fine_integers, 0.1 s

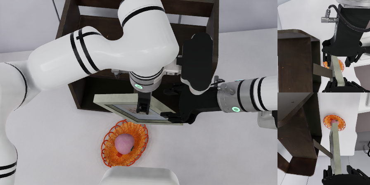R 292 -83 417, 26 69 -68, -96 22 -14, 45. L 300 -34 425, 14 -3 -99, -97 22 -15, 20. Camera -3 1 1094, 43 -3 -90, -6 -100 0
29231,-8309,41695,-15339,18103,5012,4529,30049,-3420,42471,-19014,23777,-1716,1958

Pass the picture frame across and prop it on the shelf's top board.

29431,-7915,41083,-15333,18153,4972,4475,30049,-3420,42471,-19010,23757,-1722,0
